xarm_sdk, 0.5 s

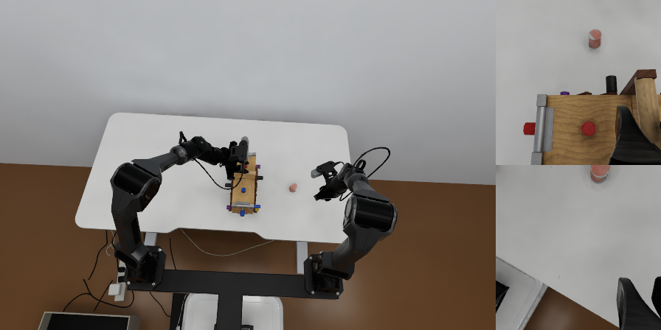R 273 -318 192, 11 16 -98, 50 -86 -9, 20. L 345 -17 247, 4 -64 -77, -100 0 -6, 28. Camera -146 -27 1200, 47 0 -89, 5 -100 2
right.set_servo_cartesian([273.3, -317.6, 192.0, -174.7, -10.0, 28.9])
right.set_gripper_position(170)
left.set_servo_cartesian([345.0, -17.1, 246.8, -175.6, -39.8, -93.0])
left.set_gripper_position(240)

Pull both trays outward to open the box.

right.set_servo_cartesian([273.5, -317.5, 192.3, -174.7, -10.0, 28.9])
right.set_gripper_position(177)
left.set_servo_cartesian([337.2, -13.3, 228.9, -179.0, -38.8, -90.7])
